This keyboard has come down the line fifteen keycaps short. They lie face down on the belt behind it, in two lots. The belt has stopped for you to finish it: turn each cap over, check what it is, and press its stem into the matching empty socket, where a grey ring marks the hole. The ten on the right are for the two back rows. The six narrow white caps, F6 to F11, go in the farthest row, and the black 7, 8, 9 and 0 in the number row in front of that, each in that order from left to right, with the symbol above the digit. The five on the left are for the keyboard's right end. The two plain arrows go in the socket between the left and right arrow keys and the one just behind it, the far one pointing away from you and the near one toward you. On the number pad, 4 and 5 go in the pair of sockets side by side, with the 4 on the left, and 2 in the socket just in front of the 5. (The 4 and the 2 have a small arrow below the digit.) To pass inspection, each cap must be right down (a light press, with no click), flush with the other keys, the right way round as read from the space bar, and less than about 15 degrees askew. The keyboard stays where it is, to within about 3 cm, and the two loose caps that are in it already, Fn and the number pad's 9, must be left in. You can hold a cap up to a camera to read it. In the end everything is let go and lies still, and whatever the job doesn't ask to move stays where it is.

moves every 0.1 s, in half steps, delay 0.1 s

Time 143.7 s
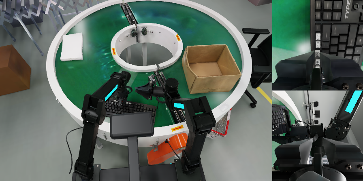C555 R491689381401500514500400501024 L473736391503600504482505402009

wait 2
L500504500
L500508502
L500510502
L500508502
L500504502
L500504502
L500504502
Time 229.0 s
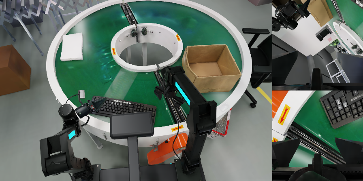C555 R535710371497600495422501563083 L450689369578500563461578549083

hold
hold
hold
hold
hold
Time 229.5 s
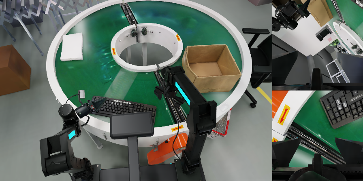C555 R535710371497600495422500563083 L450689369578500563461578549083

hold
hold
hold
hold
hold
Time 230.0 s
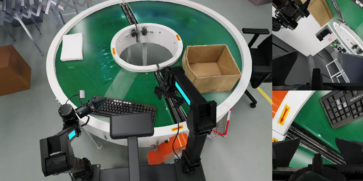C555 R535710371497600495422500563083 L450689369578500563461578549083

done
